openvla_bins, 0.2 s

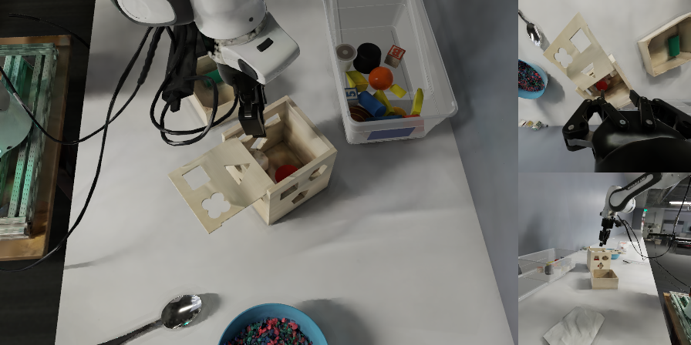R 1 -90 777, 17 48 86, 2 -87 48, 61. Camera 842, 0 -45 -89

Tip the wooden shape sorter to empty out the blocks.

134 119 136 134 119 79 174
